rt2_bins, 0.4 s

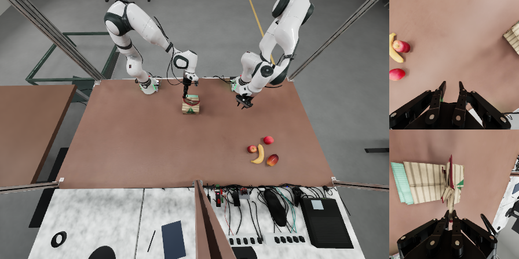R 229 -101 189, 44 -23 -87, 90 5 44, 12. L 374 384 243, 0 0 -100, -70 -72 0, 39. Camera 877 -12 1040, -35 1 -94, 1 100 0

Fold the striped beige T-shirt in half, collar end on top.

0 94 128 99 130 110 124 254 128 128 128 128 128 128 147
